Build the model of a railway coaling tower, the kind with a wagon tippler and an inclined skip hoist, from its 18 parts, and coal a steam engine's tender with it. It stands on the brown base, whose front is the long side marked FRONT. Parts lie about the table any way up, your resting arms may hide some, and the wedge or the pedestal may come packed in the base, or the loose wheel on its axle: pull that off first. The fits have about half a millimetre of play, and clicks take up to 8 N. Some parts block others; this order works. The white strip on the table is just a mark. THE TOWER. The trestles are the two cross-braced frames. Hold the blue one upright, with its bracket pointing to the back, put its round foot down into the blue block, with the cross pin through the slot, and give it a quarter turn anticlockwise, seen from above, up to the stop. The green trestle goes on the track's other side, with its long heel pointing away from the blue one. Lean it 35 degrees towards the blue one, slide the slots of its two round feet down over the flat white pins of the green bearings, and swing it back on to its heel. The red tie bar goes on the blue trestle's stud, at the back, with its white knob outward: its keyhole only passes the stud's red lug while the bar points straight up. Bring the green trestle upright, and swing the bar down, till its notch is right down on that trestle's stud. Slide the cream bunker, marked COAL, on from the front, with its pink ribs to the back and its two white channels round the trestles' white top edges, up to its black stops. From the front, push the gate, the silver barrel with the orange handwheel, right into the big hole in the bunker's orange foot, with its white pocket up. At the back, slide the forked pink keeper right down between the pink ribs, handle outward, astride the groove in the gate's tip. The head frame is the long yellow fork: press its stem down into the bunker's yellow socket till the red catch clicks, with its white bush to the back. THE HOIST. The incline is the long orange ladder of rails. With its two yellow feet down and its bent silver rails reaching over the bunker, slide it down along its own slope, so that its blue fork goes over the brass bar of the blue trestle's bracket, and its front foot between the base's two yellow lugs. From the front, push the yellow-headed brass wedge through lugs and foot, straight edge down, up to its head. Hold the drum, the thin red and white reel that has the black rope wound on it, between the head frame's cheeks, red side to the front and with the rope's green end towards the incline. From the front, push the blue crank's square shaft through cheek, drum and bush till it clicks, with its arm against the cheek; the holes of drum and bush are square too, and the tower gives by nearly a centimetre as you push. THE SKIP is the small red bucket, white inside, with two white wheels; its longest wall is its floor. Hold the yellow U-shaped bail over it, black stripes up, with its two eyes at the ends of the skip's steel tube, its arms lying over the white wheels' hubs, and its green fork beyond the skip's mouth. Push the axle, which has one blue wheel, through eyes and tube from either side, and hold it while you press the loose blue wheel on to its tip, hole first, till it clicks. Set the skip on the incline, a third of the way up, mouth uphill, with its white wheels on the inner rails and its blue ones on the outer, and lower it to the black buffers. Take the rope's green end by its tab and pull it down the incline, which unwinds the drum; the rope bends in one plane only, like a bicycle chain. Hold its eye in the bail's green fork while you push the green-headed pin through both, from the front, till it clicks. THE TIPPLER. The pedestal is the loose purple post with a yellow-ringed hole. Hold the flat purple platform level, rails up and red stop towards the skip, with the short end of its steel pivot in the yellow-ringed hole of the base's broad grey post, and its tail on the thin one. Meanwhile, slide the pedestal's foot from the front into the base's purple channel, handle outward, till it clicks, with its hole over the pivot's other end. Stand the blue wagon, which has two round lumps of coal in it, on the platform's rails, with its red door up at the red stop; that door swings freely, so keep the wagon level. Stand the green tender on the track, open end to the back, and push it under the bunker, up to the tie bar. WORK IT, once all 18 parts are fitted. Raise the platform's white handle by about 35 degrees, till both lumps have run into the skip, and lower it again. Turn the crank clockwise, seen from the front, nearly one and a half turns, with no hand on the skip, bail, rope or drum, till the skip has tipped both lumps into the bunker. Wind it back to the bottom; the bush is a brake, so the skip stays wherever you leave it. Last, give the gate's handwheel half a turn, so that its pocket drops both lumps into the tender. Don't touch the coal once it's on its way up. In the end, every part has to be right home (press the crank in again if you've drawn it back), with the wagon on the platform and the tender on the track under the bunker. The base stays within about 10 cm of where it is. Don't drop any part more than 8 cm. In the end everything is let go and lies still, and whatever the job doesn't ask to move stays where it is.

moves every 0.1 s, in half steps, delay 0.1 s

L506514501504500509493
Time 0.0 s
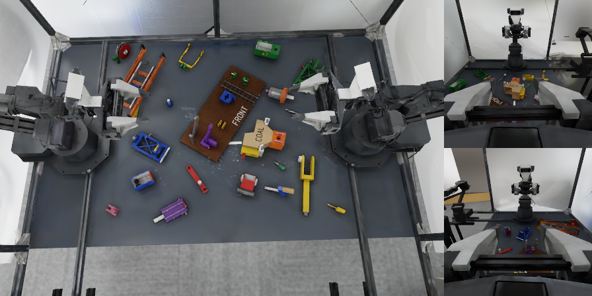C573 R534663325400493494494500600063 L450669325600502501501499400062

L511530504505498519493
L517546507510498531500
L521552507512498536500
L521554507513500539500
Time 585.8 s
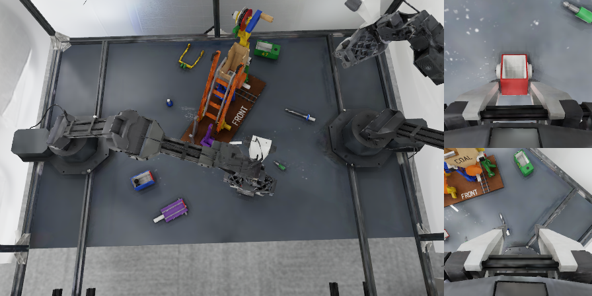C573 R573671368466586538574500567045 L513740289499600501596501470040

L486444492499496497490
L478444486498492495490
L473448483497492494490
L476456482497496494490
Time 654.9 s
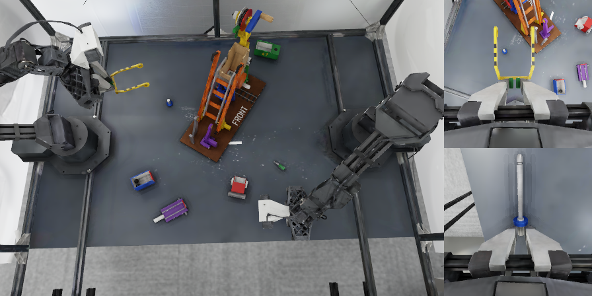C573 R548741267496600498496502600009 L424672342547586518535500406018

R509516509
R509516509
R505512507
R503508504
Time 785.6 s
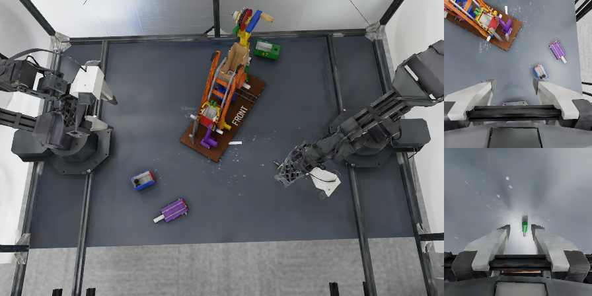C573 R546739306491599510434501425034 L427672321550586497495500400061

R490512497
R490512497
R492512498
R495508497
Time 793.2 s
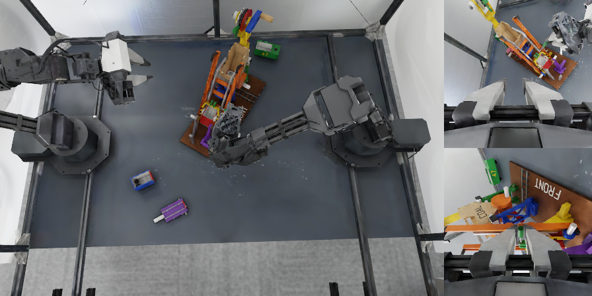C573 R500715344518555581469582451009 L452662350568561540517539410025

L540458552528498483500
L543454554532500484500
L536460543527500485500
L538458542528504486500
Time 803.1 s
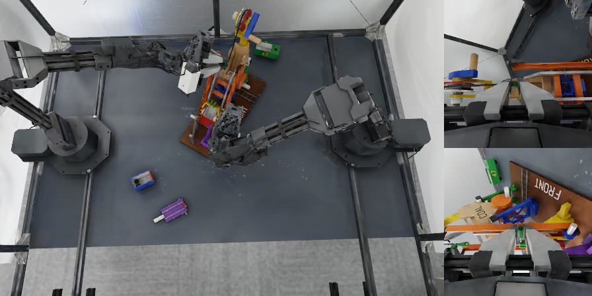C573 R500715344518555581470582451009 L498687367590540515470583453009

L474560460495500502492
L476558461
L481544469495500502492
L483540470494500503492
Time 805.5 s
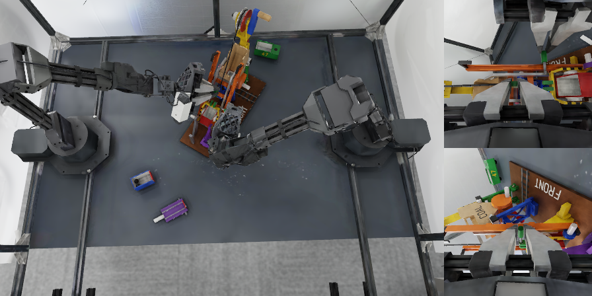C573 R500715344518555581470582451009 L491703356590542514470582451009

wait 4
L499504497
L497510496498502499491
L497514494
L496514495496502500491
L495512497
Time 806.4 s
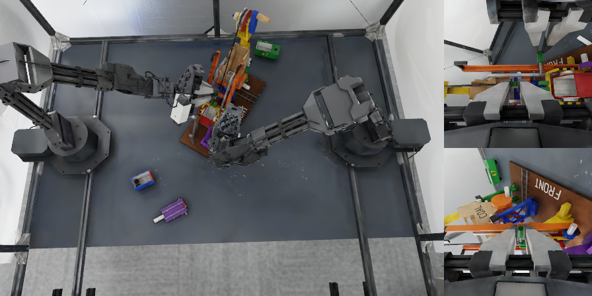C573 R500715344518555581470582451009 L491705355590542512469581450009

L495512497
L496508500
L497506501
hold
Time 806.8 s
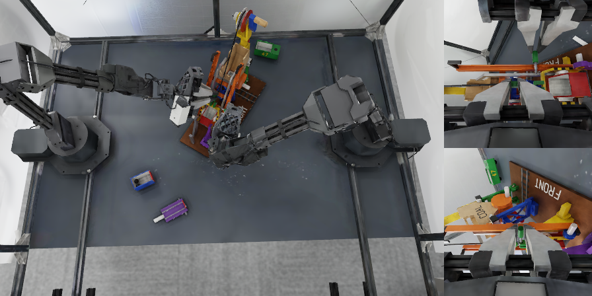C573 R500715344518555581469582451009 L490707354590542511469581450009

hold
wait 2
L498502503502490505491
L497504505505480512491
L499500502502482508491
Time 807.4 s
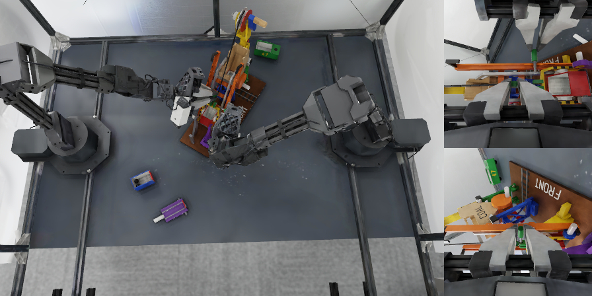C573 R500715344518555581469582451009 L490708354588545516467581451009

L499494502498490503491
L502486508498494499491
L503486511
L504484509
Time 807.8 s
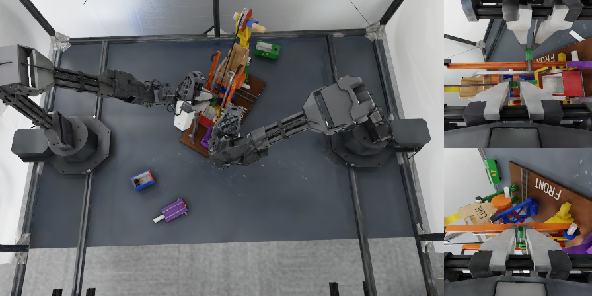C573 R500715344518555581469582451009 L489709353586547519467580449009

L503486511
L502486508
L503488506
L503488506
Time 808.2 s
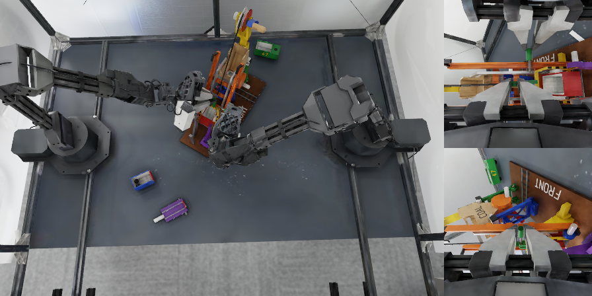C573 R500715344518555581469582451009 L489709353586548519467579449009

L503488506
L502490505
L503492504
L502496505
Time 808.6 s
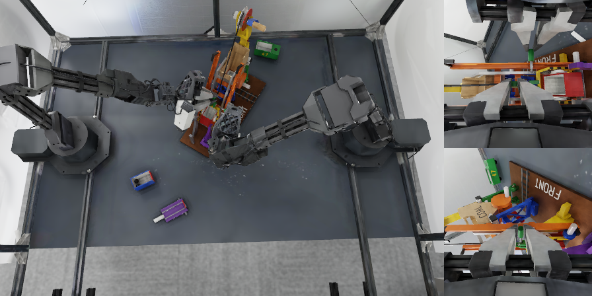C573 R500715344518555581469582451009 L490708353586547519468580449009

L500498504
hold
hold
hold
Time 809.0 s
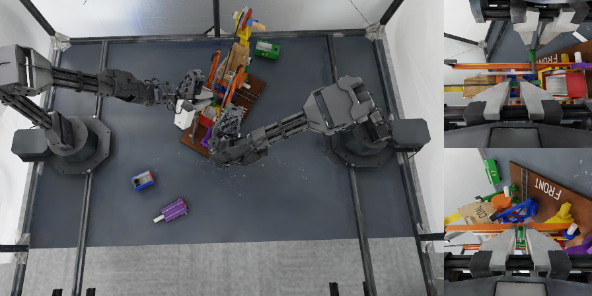C573 R500715344518555581469582451009 L490707354586547519468580449009

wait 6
L499502502
L498502503499500497491
L496502503
L497504501
L495510497
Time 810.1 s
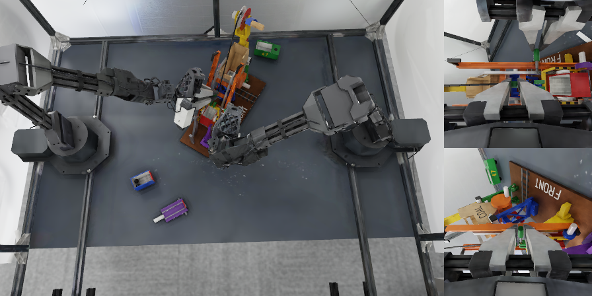C573 R500715344518555581469582451009 L490706355587545520470581450009

L495510497
L496510495
L496510495
L497508498
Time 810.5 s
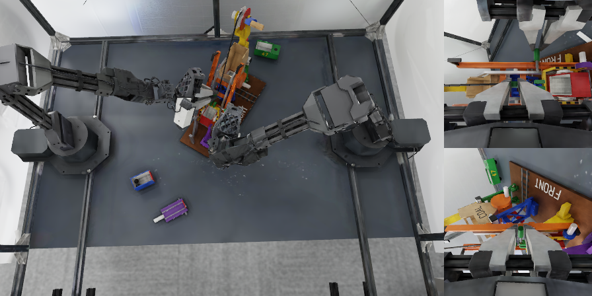C573 R500715344518555581469582451009 L490707355587545520470581449009

L497508496
L499506497
L498504499
L498504499
L501504498
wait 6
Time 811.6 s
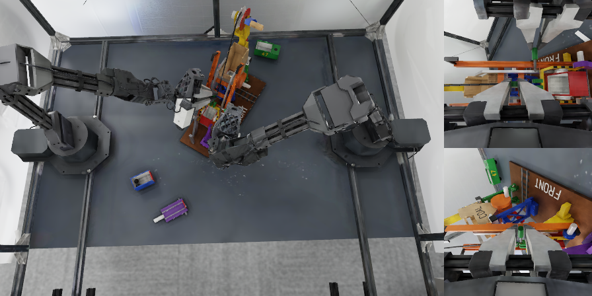C573 R500715344518555581469582451009 L490707355587545520470580449009

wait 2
L501502498
L499502497
L499502497
L498502495
L497504494
L497506494
L495510493
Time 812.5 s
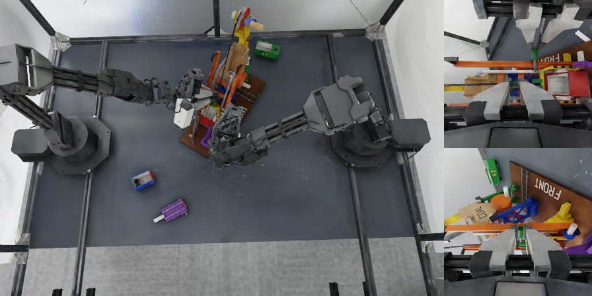C573 R500715344518555581469582451009 L490707355587545520470581449009

L493514492
L494514490
L494514490500502504492
L494516490502504505492
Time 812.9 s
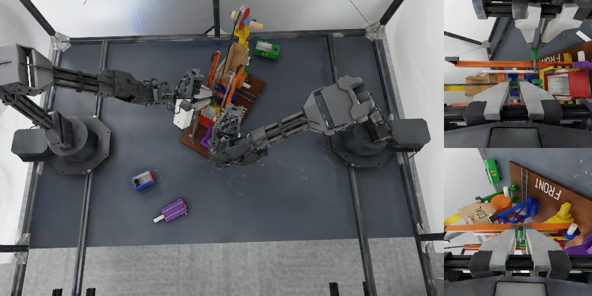C573 R500715344518555581469582451009 L489708354587545520470581449009

L495510493
L497508494
L497506494
L497504496
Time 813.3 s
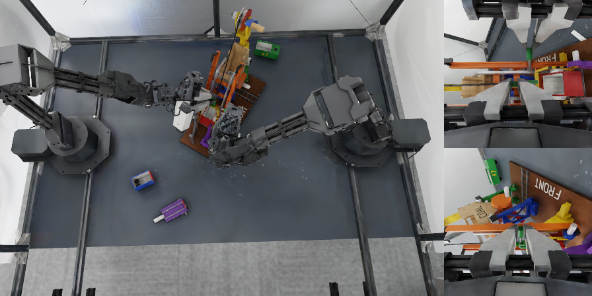C573 R500715344518555581469582451009 L489709353587545519469581450009

L497504496
L497504496
L497504496
L497502496
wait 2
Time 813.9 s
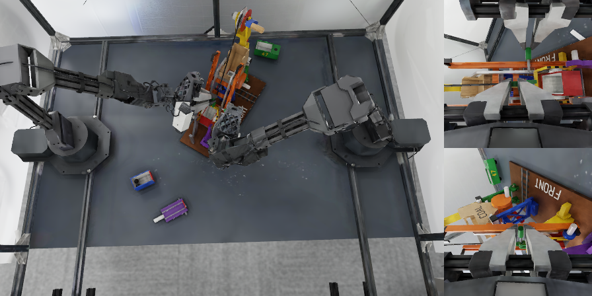C573 R500715344518555581469582451009 L489710353587545519468581451009

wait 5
R498502503
R495504509498502499492
R496504507
R493506512
R493510512497504498492
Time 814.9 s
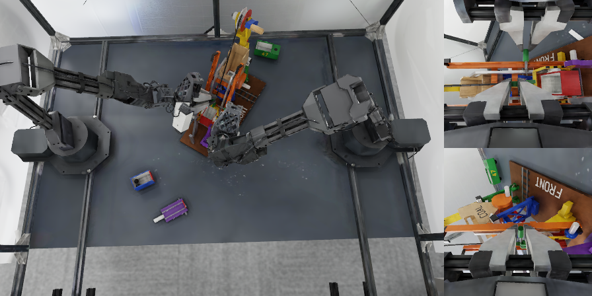C573 R499714345518556581468581451009 L489710353587546519468581451009

R493510508
R495512504
R497508501
R500510500
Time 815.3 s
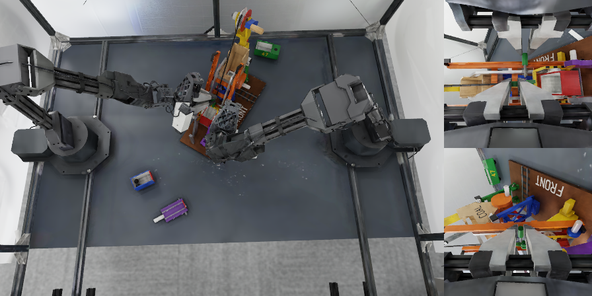C573 R499714346519557580468581450009 L489710353587546519468581451009

R500510500
R500508500
R500508500
R500504500
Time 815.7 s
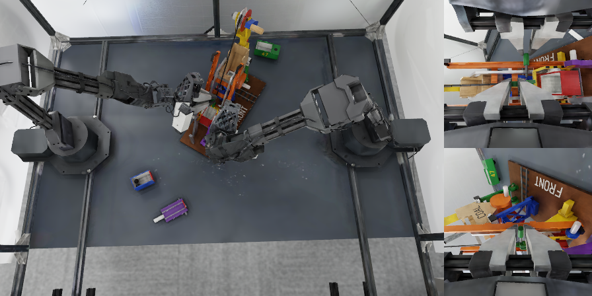C573 R499715346519557580468581450009 L489710353587546519468581451009

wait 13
R499500502
R496500503
R496500503
R496500503
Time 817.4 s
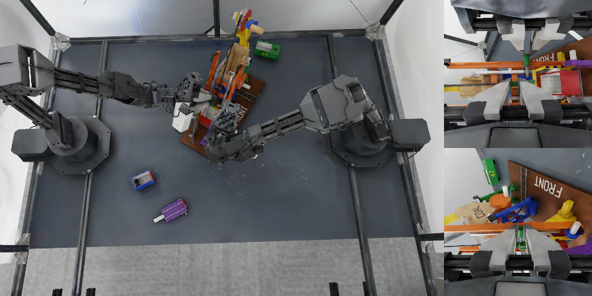C573 R498715346520557580469581450009 L489710353587546519468581451009

R496500503
R495500504
R495498504501498498492
R495498504
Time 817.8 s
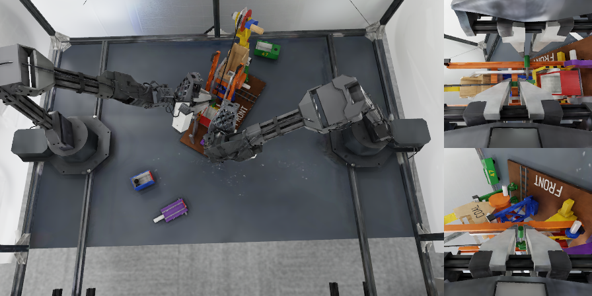C573 R498716346520557580469581450009 L489710353587546519468581451009

R495498504
R495498504
R494496503
R493498505
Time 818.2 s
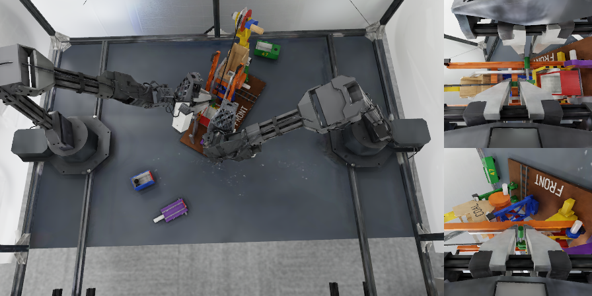C573 R497716347520557580470581450009 L489710353587546519468581451009

R493498505
R493498508
R493498508
R493498508
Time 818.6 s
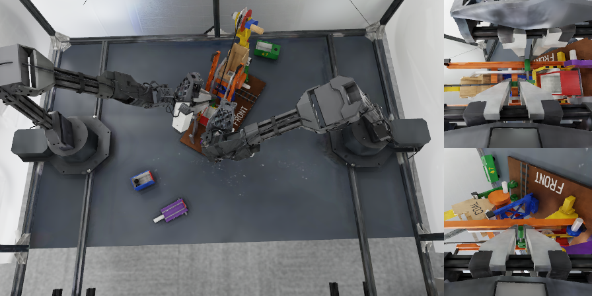C573 R496716347520557580470581450009 L489710353587546519468581451009

R495498504
R497498505
R497498505
R497500505
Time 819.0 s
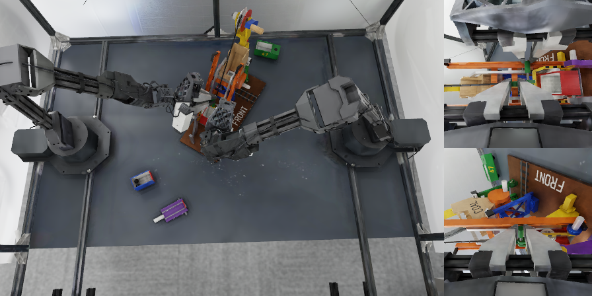C573 R495716348520557580470581450009 L489710353587546519468581451009

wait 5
R499498502
R501498503
R499498502
R501500503
hold
R498500503
R496498503
R495498504
R494498506
R493498505
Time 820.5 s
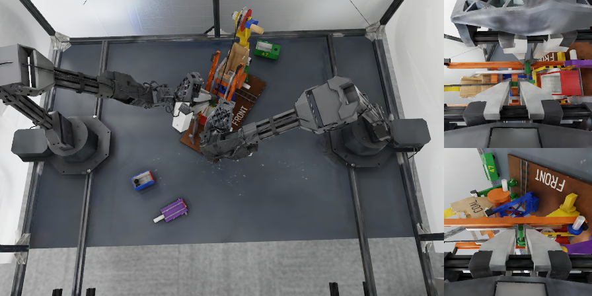C573 R495716348520556580470581450009 L489710353587546519468581450009

R493498505
R494498503
R495498504
R494498503 L503500499
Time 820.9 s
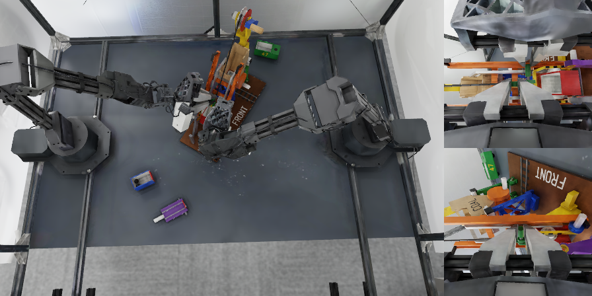C573 R494716349520557580470581450009 L489710353587546519468581450009

R495500504
R493498505
R493498505 L503500499
R492498507 L504502497
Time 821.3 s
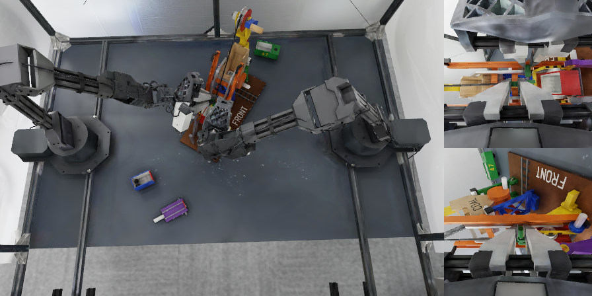C573 R494716349520556580470582450009 L488710353587546519468581450009

R490498506 L505500498
R492498507 L505502496
R490500506 L504500497
R490498506 L505500496
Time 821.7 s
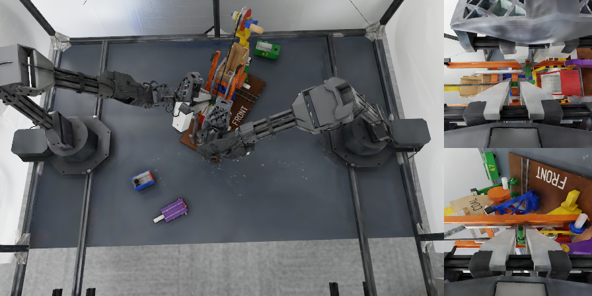C573 R494716349521556580471582451009 L488710353587546519468581450009

R500500500500500500492 L500500500
hold
hold
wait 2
R497498501 L504500497
